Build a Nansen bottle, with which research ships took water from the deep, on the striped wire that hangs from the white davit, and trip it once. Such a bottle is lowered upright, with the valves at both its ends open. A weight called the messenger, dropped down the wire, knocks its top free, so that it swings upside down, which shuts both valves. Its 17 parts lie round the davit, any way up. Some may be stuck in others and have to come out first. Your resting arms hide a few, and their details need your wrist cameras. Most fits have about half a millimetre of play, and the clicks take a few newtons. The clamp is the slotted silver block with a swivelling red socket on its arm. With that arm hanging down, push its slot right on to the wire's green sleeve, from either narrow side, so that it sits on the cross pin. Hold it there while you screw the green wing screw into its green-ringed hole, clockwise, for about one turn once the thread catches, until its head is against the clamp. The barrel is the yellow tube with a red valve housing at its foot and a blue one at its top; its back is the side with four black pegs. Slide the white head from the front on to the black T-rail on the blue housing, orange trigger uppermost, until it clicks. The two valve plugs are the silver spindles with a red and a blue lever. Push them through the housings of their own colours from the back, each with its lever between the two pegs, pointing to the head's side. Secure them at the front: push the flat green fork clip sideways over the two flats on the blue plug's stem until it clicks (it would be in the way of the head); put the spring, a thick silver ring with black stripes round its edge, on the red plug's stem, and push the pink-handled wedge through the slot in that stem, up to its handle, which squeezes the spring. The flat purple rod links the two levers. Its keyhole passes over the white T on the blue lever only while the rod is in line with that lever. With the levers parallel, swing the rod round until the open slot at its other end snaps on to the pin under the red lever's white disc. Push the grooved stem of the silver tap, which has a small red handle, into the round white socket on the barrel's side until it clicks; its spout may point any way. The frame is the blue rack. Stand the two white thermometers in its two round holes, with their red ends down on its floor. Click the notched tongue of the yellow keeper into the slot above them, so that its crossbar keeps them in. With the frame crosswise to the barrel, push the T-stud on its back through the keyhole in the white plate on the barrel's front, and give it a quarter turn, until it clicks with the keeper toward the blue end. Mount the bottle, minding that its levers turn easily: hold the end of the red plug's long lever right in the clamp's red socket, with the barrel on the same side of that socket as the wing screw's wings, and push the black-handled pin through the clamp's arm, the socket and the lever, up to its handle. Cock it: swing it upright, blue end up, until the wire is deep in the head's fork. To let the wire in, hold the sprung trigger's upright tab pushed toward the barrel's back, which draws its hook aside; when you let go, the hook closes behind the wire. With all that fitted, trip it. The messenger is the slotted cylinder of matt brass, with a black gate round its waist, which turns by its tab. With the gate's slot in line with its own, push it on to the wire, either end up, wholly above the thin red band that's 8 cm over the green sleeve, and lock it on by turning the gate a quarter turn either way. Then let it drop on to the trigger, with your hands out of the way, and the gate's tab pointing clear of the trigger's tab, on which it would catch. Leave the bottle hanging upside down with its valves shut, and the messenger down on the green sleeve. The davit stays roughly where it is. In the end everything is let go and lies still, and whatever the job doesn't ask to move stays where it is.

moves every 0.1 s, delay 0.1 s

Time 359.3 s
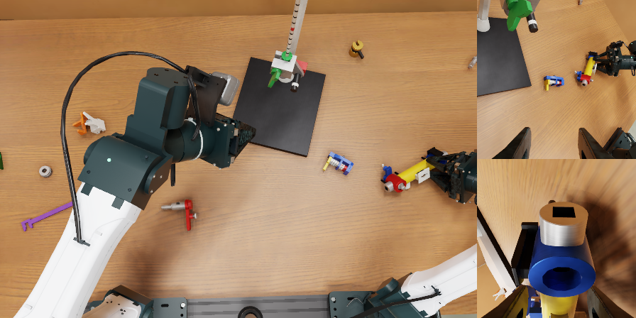C571 R612725324443565550532574442043 L505654317569561538571451449034

R495504501
R495505501
R496504500
R496503498
R498501498
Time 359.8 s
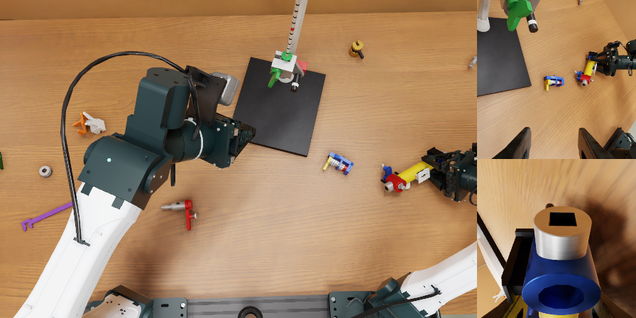C571 R611726325443565550532574441043 L505654317569561538571451449034

R498501498
R498501499
R498501499
R498501498
R499501498
R499501498
R499501498
R499501498
R499501498
R499501498
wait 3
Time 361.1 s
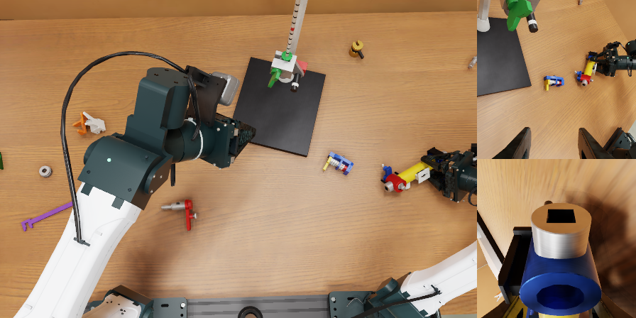C571 R611726325442564550531574441043 L505654317569561538571451449034

hold
R500501499500501500460
R500501499500501500460
R501499500500501499474
R502500499500500499473
R502500499499500499473
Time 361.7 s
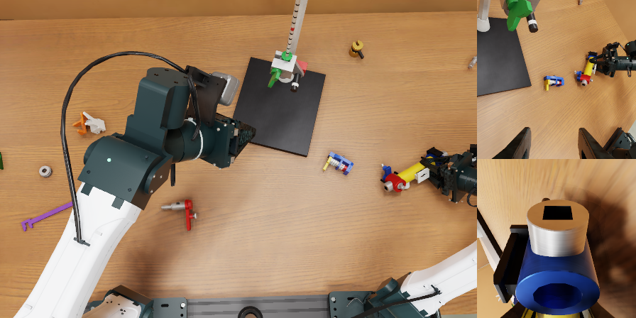C571 R610726324442563551530575441028 L505654317569561538571451449034

R502500499
R503500499
R503500500
R503500500
R503500500
R503500500
R503500500
R503500500
R503500500
R503500500
R503500500
R503500500
R503500500
R503500500
R503500500
R503500500
R502499501
R502499501
R502499500
R502499500
R502499501
R502499501
R502499500
R502499500
R502499501
R506490504502500497490 L500506499500501501500
R510481508503500495490 L500511499501502502500
R508478507503500496490 L500512497505504504500
R505474506504500497490 L500507496509506505500
R503466506505501499490 L500503493515509506500
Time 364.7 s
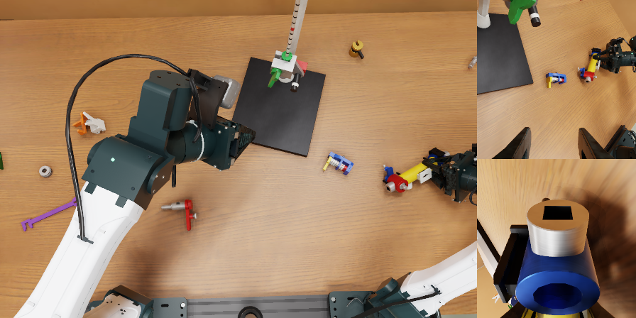C571 R612726324443567548532571438028 L505658317569563536571453447034

R502459508507501500490 L499500492519512507500
R500454512510500499490 L498501490521513508500
R497452514511498498490 L499502490522515509500
R490453518513496497490 L499504490523515510500
R483454522515493496490 L499504491524515510500
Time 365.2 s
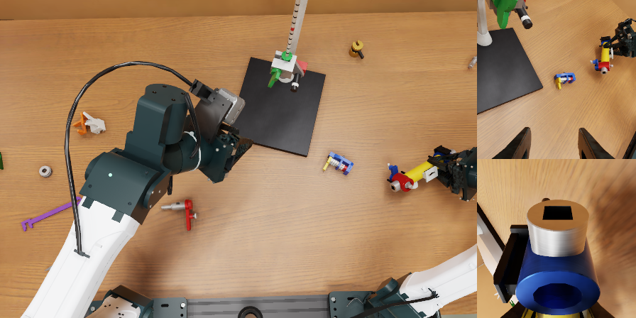C571 R611717323444568547534571438028 L504658315570559540564473428034

R470459525518489496490 L499504490524515510500
R462463525519486496490 L499505490523515510500
R468469520517489499490 L500503492517511508500
R466468518517489500490 L500503493516510508500
R464467519518488500490 L500504493517510507500
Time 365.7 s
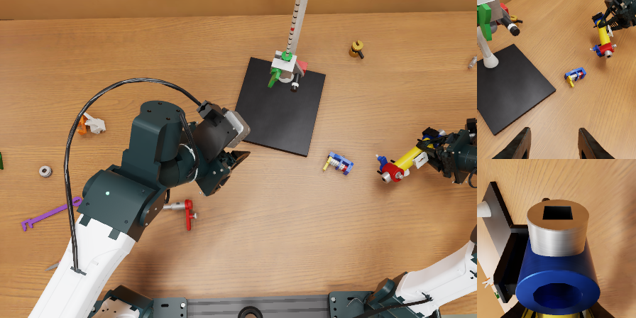C571 R602710330443568546548573452028 L503660312571556542553496415034

R464465518518488501490 L500504493516509507500
R460462517520486501490 L500504492517510507500
R458462516520486501490 L500504493518510508500
R460463514519487502490 L499505493516509507500
R457461512519486503490 L500505493516509508500
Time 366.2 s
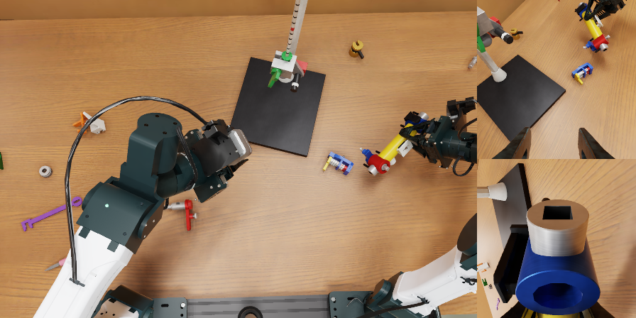C571 R589703337439565545560575472028 L503662310572553545543517411034

R456461510520485503490 L500506493517510508500
R457463508518486504490 L500505493516509508500
R455461505519485504490 L499505492516509508500
R454461503519484505490 L499505493517509508500
R456462501518485505490 L500505493516508507500
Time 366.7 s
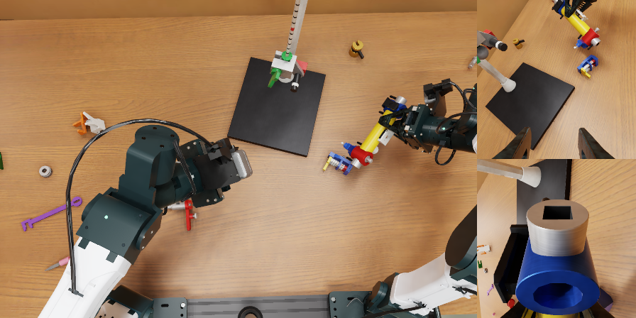C571 R576696340434561544566575493028 L502664308573551546531536412034

R454461499519484505490 L500507493516509508500
R453460497519483505490 L500507493517509508500
R455461495518484506490 L500506494516508508500
R454461493518483507490 L500507493516508508500
R453460490518483507490 L499507493517509508500
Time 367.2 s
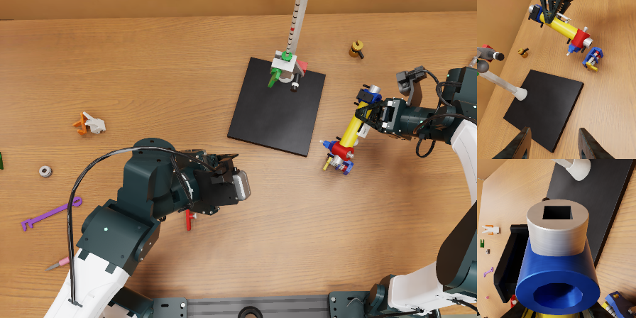C571 R562689341428556541566573516028 L502666306573548548519554418034

R455462488517484507490 L499507493515508508500
R455460485517483507490 L499507493516508508500
R455460483517482508490 L500507494517508508500
R457462483516483508490 L500507494516508508500
R456462480517482508490 L501508495515507508500
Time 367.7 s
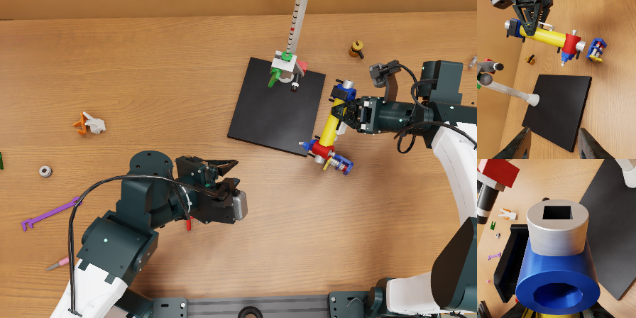C571 R547681339421550536561569538028 L501669304574545550506570428034

R456461476517481508490 L502508496514507508500
R459463475516482509490 L503508496512506507500
R460462474516482509490 L505511499510505506500
R463464473514483509490 L506512500508504506500
R466466472513483509490 L506514501505503506500
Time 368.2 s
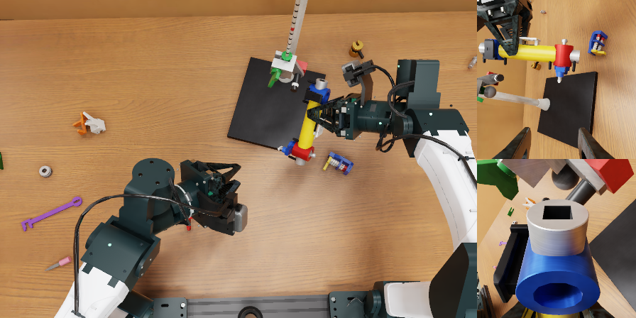C571 R533673334415543529552563558028 L502671304575543550495579439034

R475471476510486508490 L504511501504502504500
R479473478510488508490 L504508501503501503500
R480474479509488508490 L504507501502501502500
R480473478509488508490 L505505501
R482474479508489508490 L504504500
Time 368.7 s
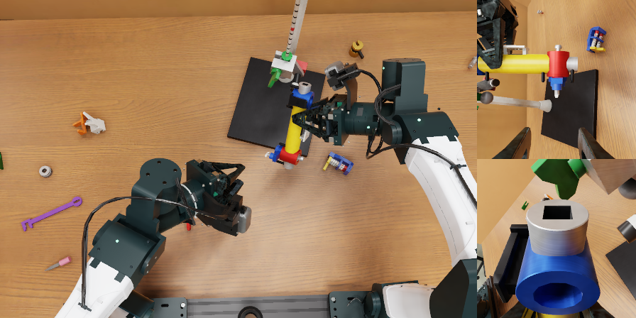C571 R527670331412540524545559567028 L503674305575544550492581442034

R484475480508490508490 L504503499502500501500
R487477481507491508490 L503503499
R487478481506491507490 L503504499
R487478481506490507490 L503503500
R486477480506490507490 L504502500
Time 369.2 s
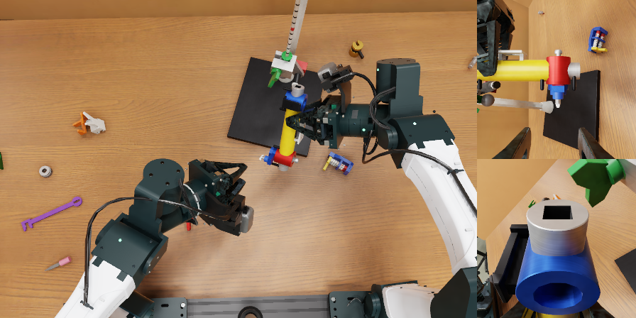C571 R524668329410538522542557570028 L504674305575543551491582443034

R488477482506491507490 L503502500
R490478483506492507490 L502501500
R492479485506492507490 L502500500
R492480485505492507490 L502500500
R492480485505493507490 L502500500
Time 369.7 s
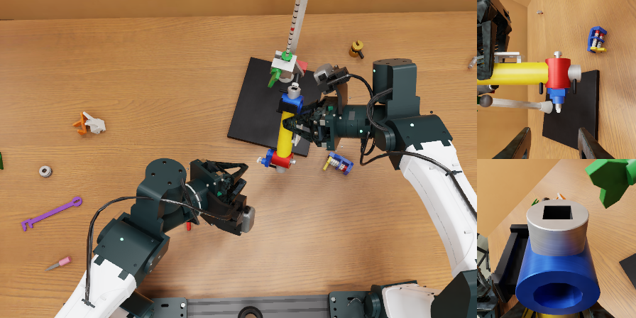C571 R523667328410538521541556572028 L505674305574544550491581443034

R492480485505493507490 L502500500
R493480485505493507490 L502500499
R493481485504493507490
R493481485504493507490
R493481485504493507490
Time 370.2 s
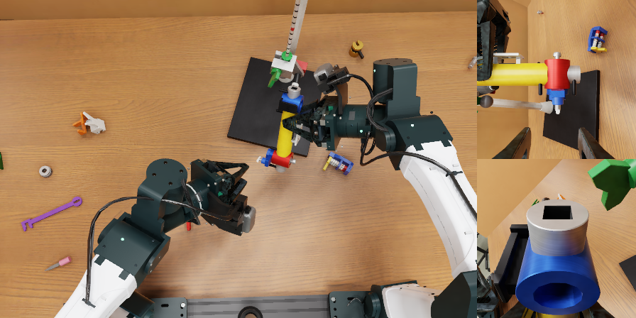C571 R523667328410538522540556572028 L505674305574544551491582443034

R493481485504493507490
R493482485504493507490
R493482485504493507490
R493484487503494506490
R494487489502494505490
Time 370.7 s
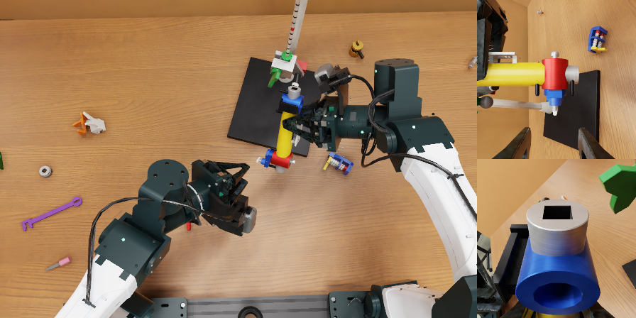C571 R523665327409536521539555574028 L505675305574544551491582443034

R494488489502494505490
R494488490502495505490
R494488490502495505490
R495488490502495505490
R495488490502495505490
R495488490502495505490
R495488490502495505490
R495488490502495505490
R495488490502495505490
R495490491502495504490
R496493493501497503490
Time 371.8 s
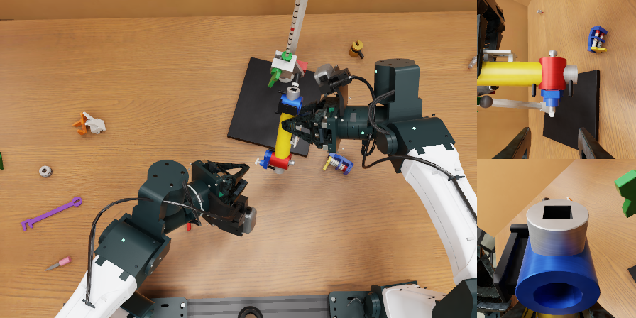C571 R522663325407533518535556576028 L505674305574544551491582443034

R498497497
R499499498
hold
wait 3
L501500501501500499500
L503500502
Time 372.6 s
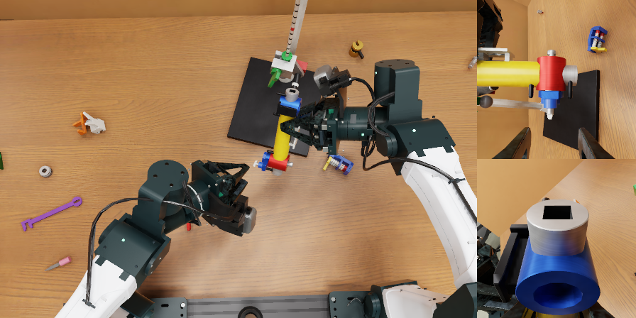C571 R521662324407531517533555577028 L505674305574543551491582444034

L506502503
L507504504
L505505505
L505505506
L506504506
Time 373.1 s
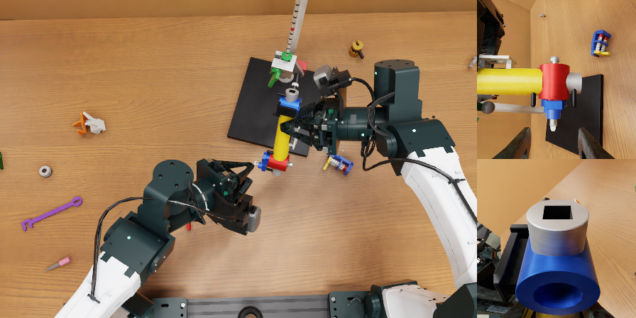C571 R521662324407531517533555577028 L508675306575542551492583445034

L506503506499500501500
L504502506
L504499506
L503496505
L503495504
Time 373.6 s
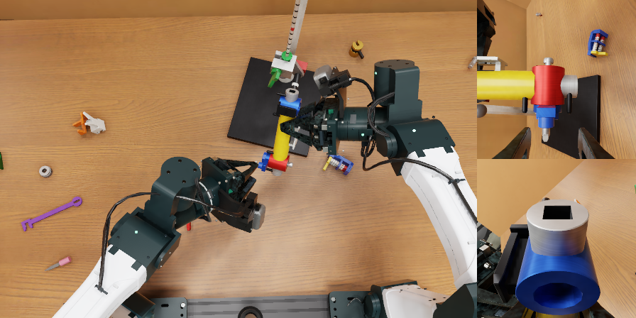C571 R521662324407531517533556576028 L509677307575544550490582443034

L502494504
L501494504
L501495505
L501494505
L501495505
L501494504
L501494504
L501494504
L501494504
L501494504
L501494504
L501493504
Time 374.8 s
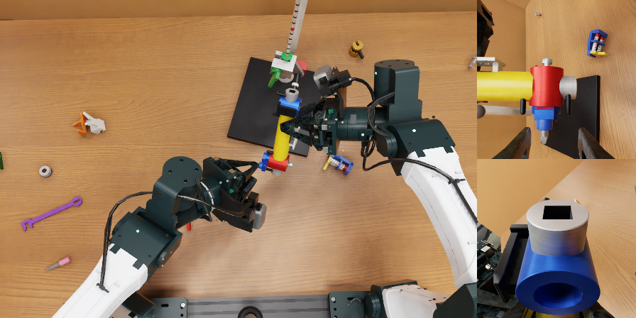C571 R521662324407531517533556576028 L510677307575544550490582443034

L501494502
L500496502
L500496502
L500496502
L501496502
L500496502
L500496501
L500496501
L500496501
L500496501
L500496501
L500497501
hold
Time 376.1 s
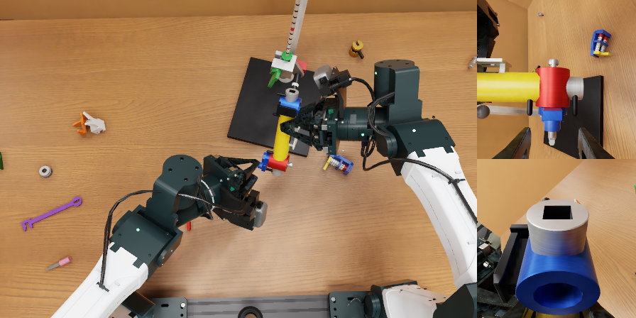C571 R521662324407531517533556576028 L510676308575543550491582444034

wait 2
L501500501
L503501502
L505502504
L507504505
L507504504
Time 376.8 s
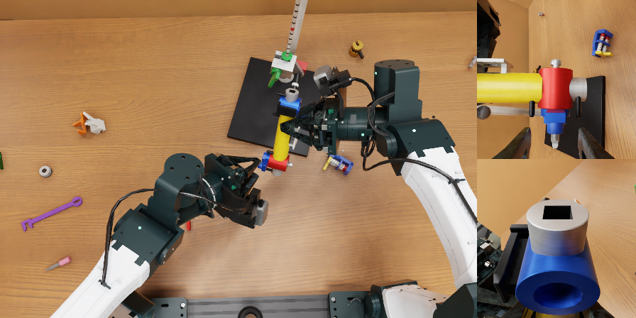C571 R521662324407531517533556576028 L511676309575543551491582444034

L506503503
L505502503
L504501502
L503501501
L502500500
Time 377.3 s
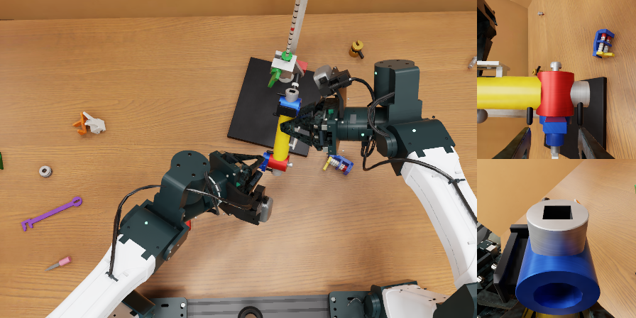C571 R521662324407531517533556576028 L512677310575543551491582444034

hold
L502500500
hold
hold
hold
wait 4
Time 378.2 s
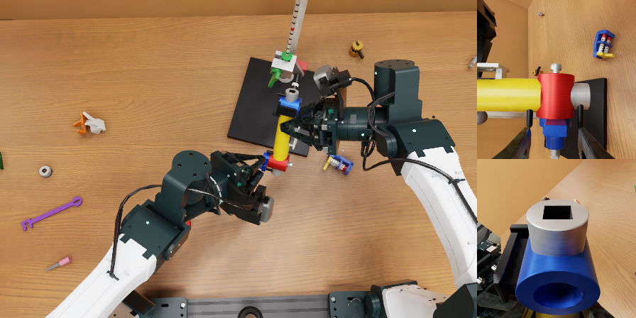C571 R521662324407531517533556576028 L513677310575543551491582444034

hold
L501500500
L502501501
L503502502
L503502503
L502501502
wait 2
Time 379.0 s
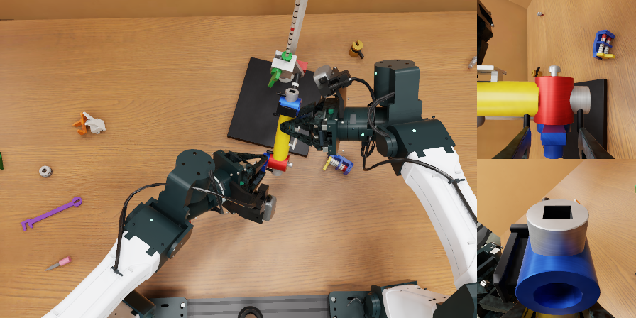C571 R521662324407531517533555576028 L514678311575543550491582444034

hold
L500500500500500499466
L500500500500500500466
L500501499499500500487
L500500499500501500487
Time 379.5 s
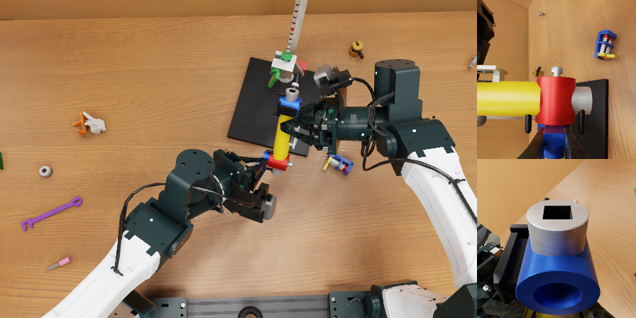C571 R521662324407531518533555577028 L514678311575543551491582444014

L500500499500501500487
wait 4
L497502499
L495503500
L493504499499501501490
L493505499
L492503501
L490502503501500501490
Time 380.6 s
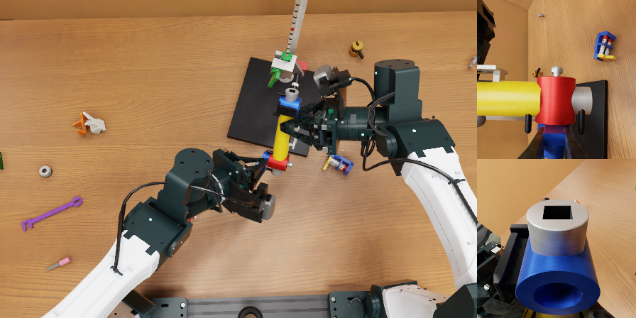C571 R521662324407531517533556576028 L514678311576542550491582443014

L490502504
L490502504
L491502504
L491502504
L491502504
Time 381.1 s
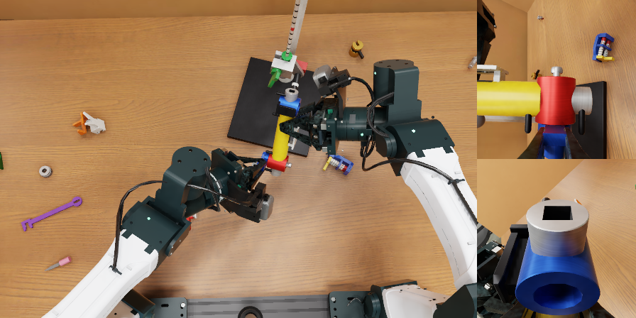C571 R521662324407531517533556576028 L513678311577542549491582443014

L491502504
L491502504
L492502504
L492502504
L490502505
L489503505500497501490
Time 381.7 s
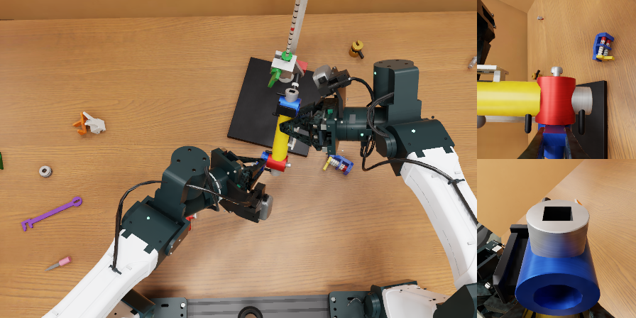C571 R521662324407531517533556576028 L513678311577542548490582444014

L489503505500497501490
L490503505500496501490
L490503505500496501490
L490503505500496501490
L490503505500496501490
L490503505500496501490
L491503505500496501490
L491503505500496501490
L489504506500496501490
L487504506500496501490
L487505506500496501490
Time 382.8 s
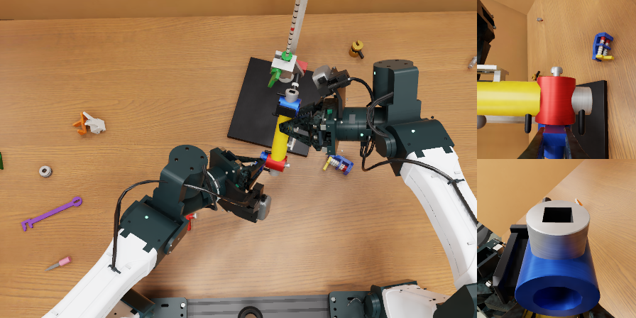C571 R520662324407531517533556576028 L513678311577542547489582444014

L488504506500495501490
L488504506499495501490
L488505506499495501490
L489504506499495500490
L489504506499495500490
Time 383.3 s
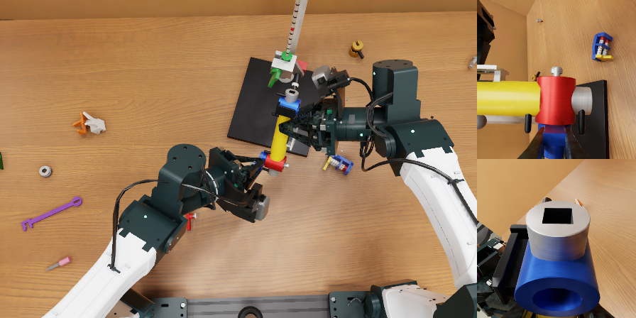C571 R520662324406531517532556576028 L512678311578542547489583445014

L489505506499494501490
L489505506499494501490
L487505507499494500490
L486506507499495500490
L486506507499495501490
L486507507499494501490
R502500501 L486506507499494501490
R502500501 L486506507499494501490
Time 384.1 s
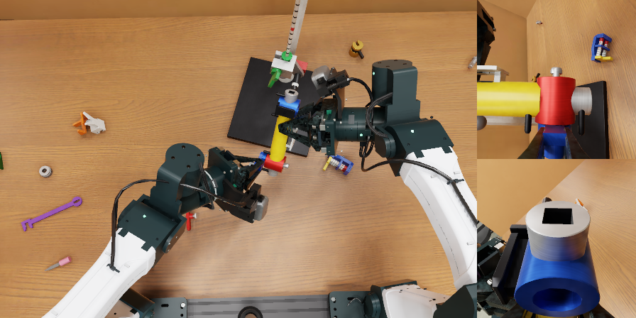C571 R520662324406531516532556576028 L512678311578542546488583445014

R502500501 L487506507499493501490
R502500501 L487506507499493501490
R502500501 L487506508499493501490
R502500501 L487506508499493501490
R502500501 L485507508499493501490
R502500501 L483508509499493501490
R502500502 L483508509499493501490
R502500502 L483508509499493501490
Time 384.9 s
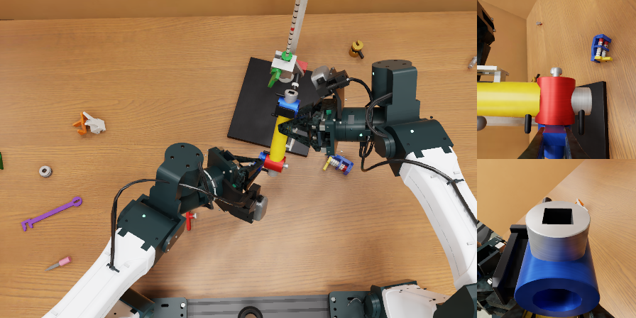C571 R520662324406531516532556576028 L512678310579541545488583445014

R503500502 L484508509499492501490
R503500502 L484507509499492501490
R503500502 L484508509499492501490
R503500502 L484508509499492501490
R503500502 L484508509499492501490
R503500502 L484508509499492501490
R503500502 L483509510499492501490
R503500502 L481509511499492501490
R503500502 L481509511499491501490
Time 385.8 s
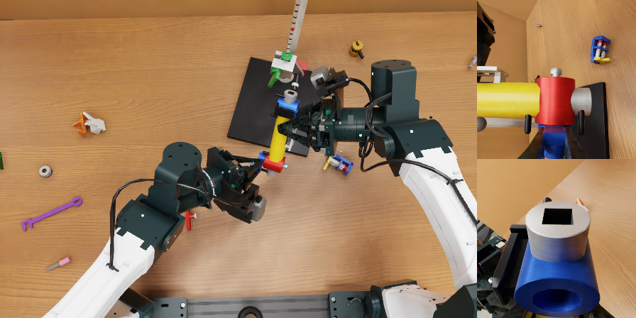C571 R520662323406531516532556576028 L512678310580541544488583445013

R504500503 L482509512499491502490
R504500503 L482509512499490502490
R504500503 L482509512499490502490
R504500503 L482509512499490502490
R504500503 L482509512499490502490
R504500503 L482509512499490502490
R504500503 L482509512499490502490
R504500503 L480510513499490502490
R504500503 L479511514499490502490
R504500503 L479511514499490502490
R505500503 L479511514499490502490
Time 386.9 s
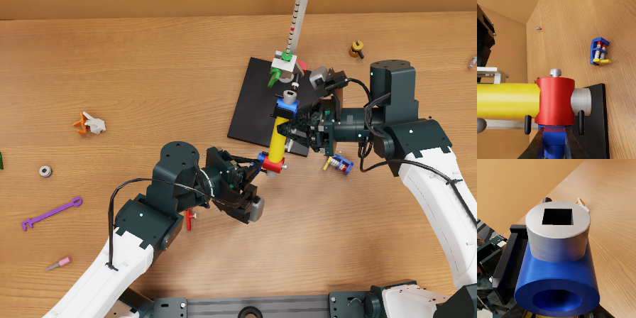C571 R519662323406531516531556576028 L511678310581540543487583446013

R505500503 L480511514499489502490
R505500504 L480511514498489502490
R505500504 L480511514498489503490
R505500504 L480510514498489502490
R505500504 L480510515498489502490
R505500504 L480510514498489503490
R505500504 L478511515498488503490
R505500504 L477512517498488503490
R505500504 L477512516498488503490
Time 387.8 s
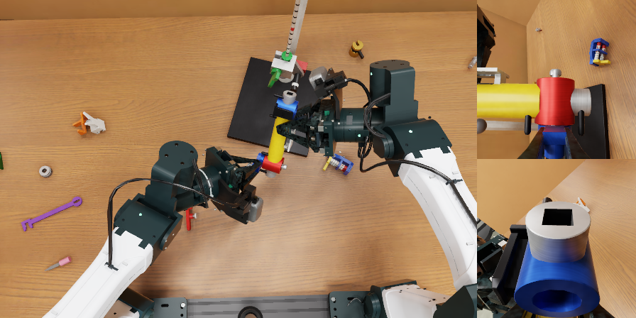C571 R519662323406531515531556576028 L511678310581540542487583446014

R505500504 L477512516498488503490
R505500504 L477512516498488503490
R505500504 L477512516498488503490
R506500504 L478512516498487503490
R506500504 L478512517498487503490
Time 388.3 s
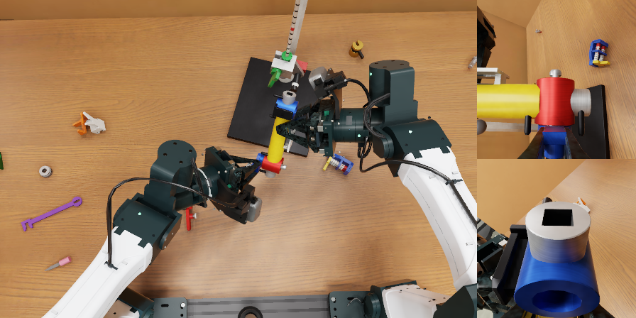C571 R519662323406531515531556576028 L511678310582540541487583446014

R506500504 L478512517498487503490
R506500504 L478512517498487503490
R506500504 L476513518498487503490
R506500504 L474514519498487503490
R506500504 L474514518498487503490
R506500504 L475513518499486503490
R506500504 L475514519499486504490
R506500504 L475514519498486504490
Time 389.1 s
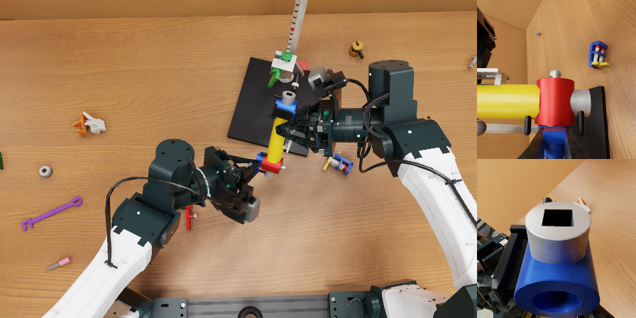C571 R519662323406531515531556576028 L511678310583539540487583446014

R506500504 L475513519498486504490
R506500504 L475513519498485504490
R507500504 L476513519498485504490
R507500504 L476513519498485504490
R507500505 L474514520498485504490
R507500505 L472515520498485504490
R507500504 L472514520498485504490
R507500505 L472515520498485504490
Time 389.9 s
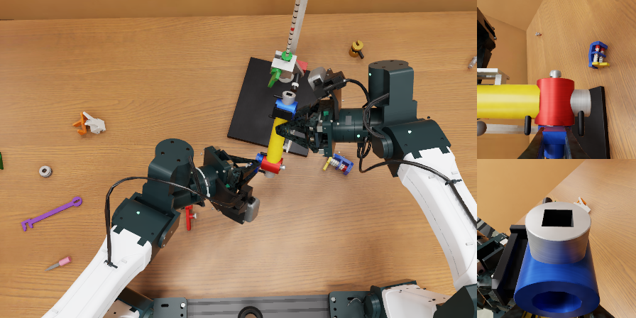C571 R519662323406531515531556577028 L511678310583539540487583446014

R507500505 L473515520498485504490
R507500505 L473515520498485504490
R507500505 L473515521498484504490
R507500505 L473515521498484504490
R507500505 L473515521498484504490
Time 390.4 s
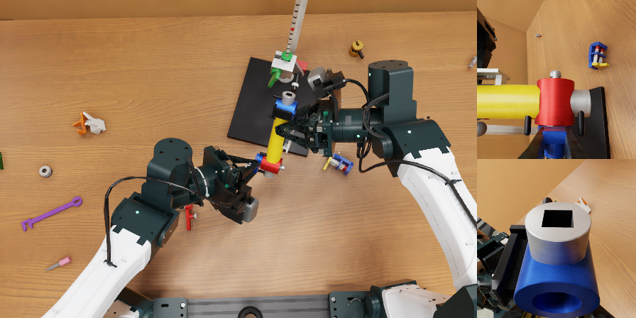C571 R519662323406531515531556577028 L511678310584539539486583447014

R507500505 L473515521498484504490
R507500505 L472516522498484504490
R507500505 L470517523498484504490
R507500505 L470516522498484504490
R507500505 L470516522498483505490
R508500505 L471516522498483505490
R508499505 L471516523498483505490
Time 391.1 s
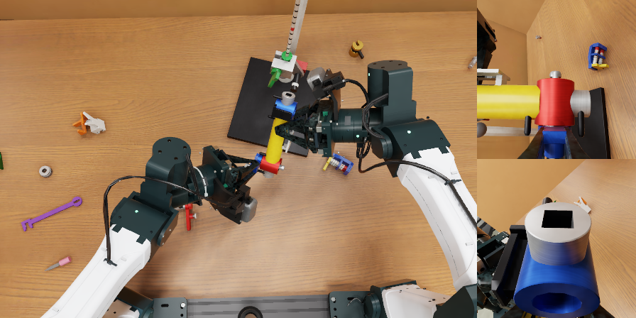C571 R519662323406531515531556577028 L510678310584538538486584447014

R508500505 L471516523498483505490
R508499505 L471516523498483505490
R508500505 L471516522498483505490
R508500505 L471516523498482505490
R508500505 L469517524498482505490
R508499505 L468518525498482505490
R508500505 L468518524498482505490
R508500505 L468518524498482505490
R508499505 L468518524497482505490
R508499505 L469518524497482505490
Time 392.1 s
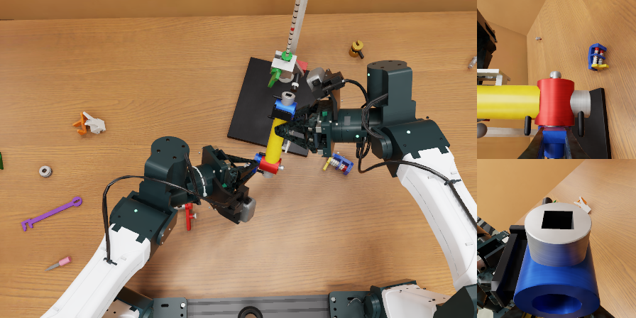C571 R518663323406532515531556577028 L510678310585538537486584447014

R508499505 L469517525497481505490
R509499506 L469517525497481505490
R509499506 L469517525497481505490
R509499506 L469517525497481505490
R508499505 L473516522497483505490
R508499505 L476514519498484505490
R508499505 L479513518498485505490
R507499505 L481511516498486505490
R507500505 L484509514498488504490
R507500504 L486508513498489504490
R506500504 L488506511498490504490
R506500504501501500490 L491504509498491504490
R506499504 L493503508499492503490
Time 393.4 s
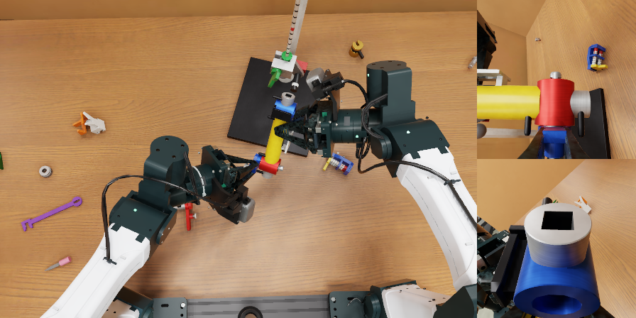C571 R518663322406532514531556577028 L510678309585538537485583447013

R505499504 L495501507500493502490
R505498505 L495500507500493502490
R505498505 L497499505500495502490
R505498505 L499497503500496501490
R504498505 L500497503500496501490
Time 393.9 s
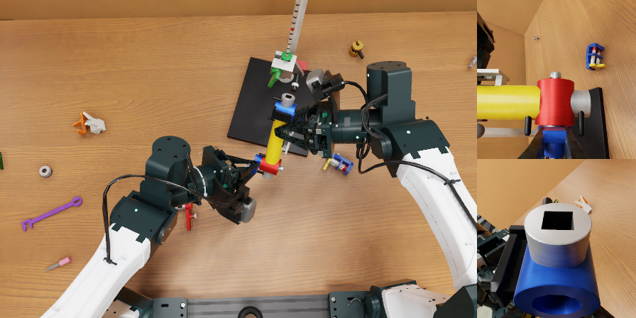C571 R518663322406531514530555578028 L510678309584539537485583447013

R504499505 L499497503500496501490
R503499504 L499498503500497501490
R503499504 L498498503500497501490
R503499504 L498498502500497501490
R503499504 L499498502500497500490
